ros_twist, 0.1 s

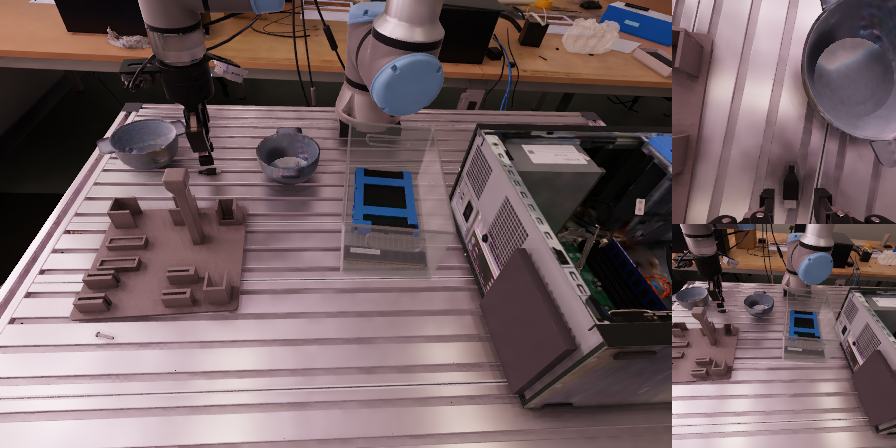R 186 -325 50, 0 0 -100, -98 -18 0, 36. Camera 760 -126 466, -68 6 -73, 4 100 5

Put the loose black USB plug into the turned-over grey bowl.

twist: {linear: {x: 0.001, y: 0.007, z: -0.092}, angular: {x: -0.01, y: -0.01, z: -0.09}}
gripper: {position: 0.036}
